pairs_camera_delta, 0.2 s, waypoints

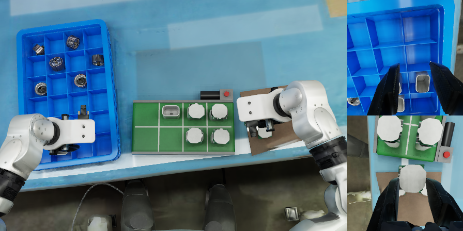R 185 2 747, -30 21 93, -13 -98 18, 33. L -226 54 770, 22 15 96, 4 98 -17, 37. Camera 859, -3 -19 -98

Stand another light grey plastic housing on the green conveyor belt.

R: position x=-75 y=-8 z=+5 rotation rx=-1.5 ry=+0.7 rz=+4.7 grip=-10 | L: position x=-44 y=+18 z=+12 rotation rx=-1.2 ry=+3.1 rz=-0.5 grip=+1
